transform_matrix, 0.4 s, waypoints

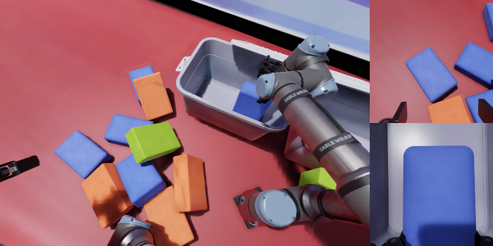R 424 -514 215, 12 10 -99, 66 -75 0, 69. L 371 356 441, 49 0 -87, 0 -100 -1, 88. Camera 125 -13 904, 40 -16 -91, -37 -93 0
right matrix: 0.742 0.660 0.116 0.424 0.652 -0.751 0.102 -0.514 0.155 0.000 -0.988 0.215; gripper: 0.069
left matrix: 0.870 -0.002 0.493 0.371 -0.005 -1.000 0.004 0.356 0.493 -0.006 -0.870 0.441; gripper: 0.088

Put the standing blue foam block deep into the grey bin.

right matrix: 0.742 0.661 0.116 0.423 0.653 -0.751 0.102 -0.515 0.154 0.000 -0.988 0.214; gripper: 0.088
